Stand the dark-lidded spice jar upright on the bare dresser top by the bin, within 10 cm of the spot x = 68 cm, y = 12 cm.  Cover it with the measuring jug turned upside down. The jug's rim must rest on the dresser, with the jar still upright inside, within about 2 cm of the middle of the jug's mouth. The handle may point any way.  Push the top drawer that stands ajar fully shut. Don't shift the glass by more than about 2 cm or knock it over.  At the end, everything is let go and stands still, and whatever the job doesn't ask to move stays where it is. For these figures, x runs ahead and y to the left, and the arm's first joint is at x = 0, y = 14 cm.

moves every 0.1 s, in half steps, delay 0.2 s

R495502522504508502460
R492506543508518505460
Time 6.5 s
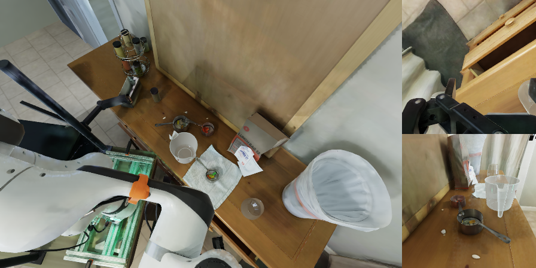C563 R521664223513599493487509599088e403573270

R484510586517534508460
R477514622524546511462
R469514651528556513472
R462512663529562515482
R458512668530566516492
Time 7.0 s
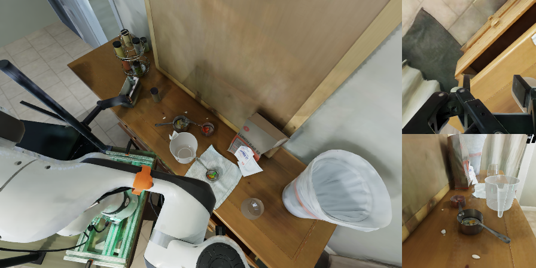C563 R520667237508600500506500600046e402573272

R456510667529568519500
R454512665527568523500
R454512665525568524500
R454512665525568527500
R454512665524568530500
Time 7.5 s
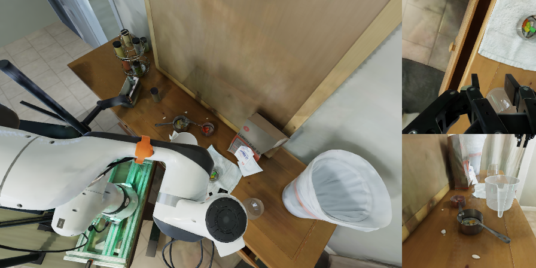C563 R515671268499599516546486588037e400573274

R454512665522568534500
R455512662520568535500
R458514663519566537500
R460516662519564540500
R462516658517562541500
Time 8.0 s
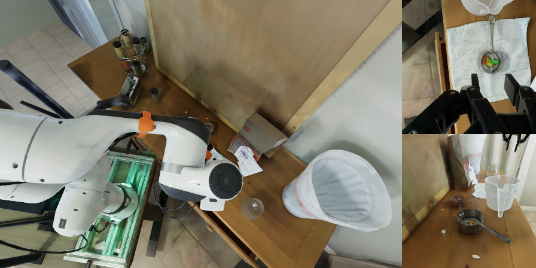C563 R508674299491595531580488559037e401573277

R465518652516560542500
R474514626512550537500
R481512603511540531500
R493508562508528519500
R501502535505518511500
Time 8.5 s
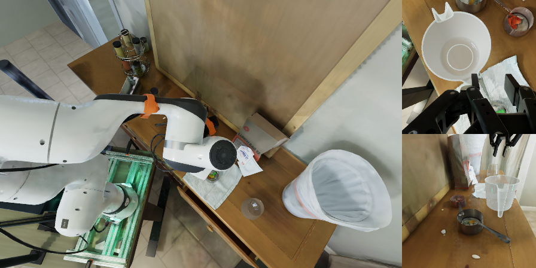C563 R501677325482588544595504530037e403573278

R506500517503510505500
R508498512502508503500
R508496512502506503500
R508496512504506502500
R507496510
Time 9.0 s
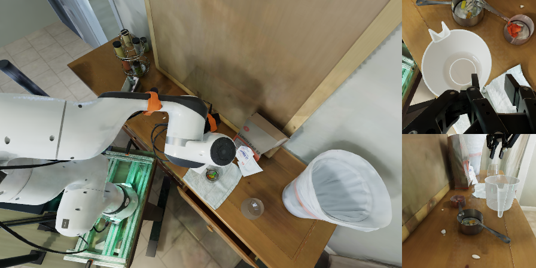C563 R501678328481587546597508524037e405573278

R507498507
R505498504
R504498502
hold
hold
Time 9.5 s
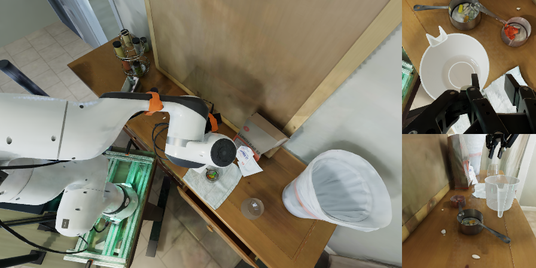C563 R502678329482586547597509522037e405573278

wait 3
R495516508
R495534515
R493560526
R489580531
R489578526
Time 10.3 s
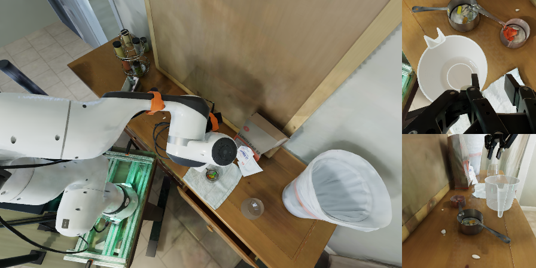C563 R502680331482586548597508522037e408573279

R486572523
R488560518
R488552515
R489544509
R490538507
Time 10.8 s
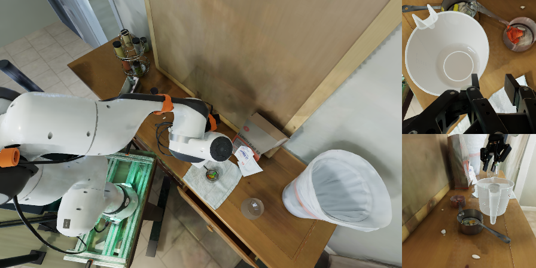C563 R501692337481586547597510521037e415573279

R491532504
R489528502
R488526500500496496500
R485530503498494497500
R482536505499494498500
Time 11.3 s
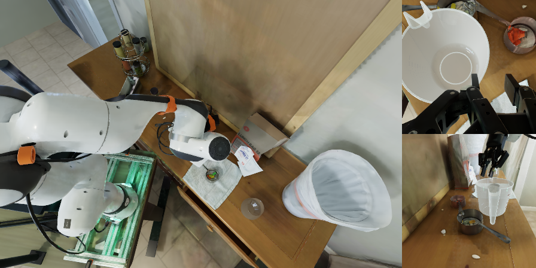C563 R501695339482586548598509520037e418573280

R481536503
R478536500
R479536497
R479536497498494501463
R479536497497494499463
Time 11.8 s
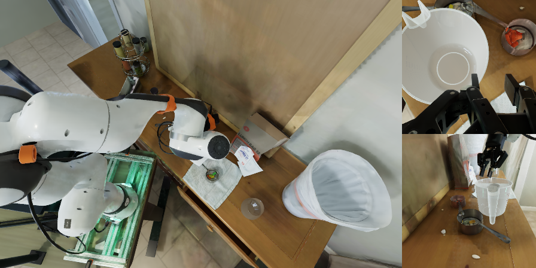C563 R501695340483586548598508520037e418573280

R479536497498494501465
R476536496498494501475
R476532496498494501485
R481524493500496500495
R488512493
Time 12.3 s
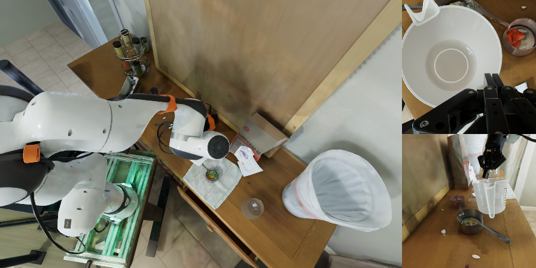C563 R500698341482586547597509521000e419573280

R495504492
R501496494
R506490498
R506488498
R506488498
